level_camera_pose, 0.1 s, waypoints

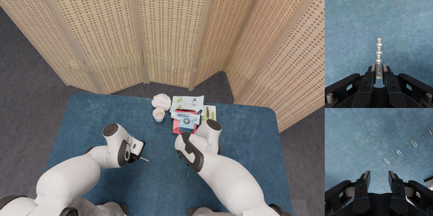R 114 1057 213, -30 92 -26, 70 2 -72, 35. L -140 1077 241, 24 96 -12, -37 -2 -93, 11. Camera 1185, 0 90 45, 100 0 0
R529764303470592474570502428035 L465769310524596488463498407011

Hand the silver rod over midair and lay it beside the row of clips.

R515758308459589480545500411035 L481764309526597502512499401000
